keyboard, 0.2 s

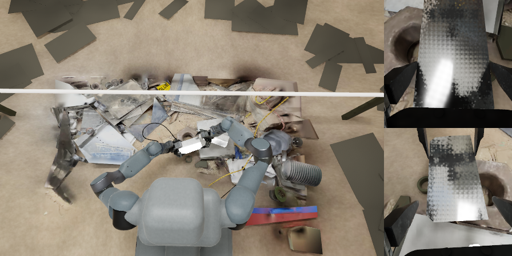R 35 1433 371, -67 71 -23, -32 0 95, 101. L -68 1462 337, 60 77 21, 33 0 -94, 97. Camera 1572, 0 95 32, 100 1 0

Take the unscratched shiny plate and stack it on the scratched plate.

R> a5 f3 s2 L> x41
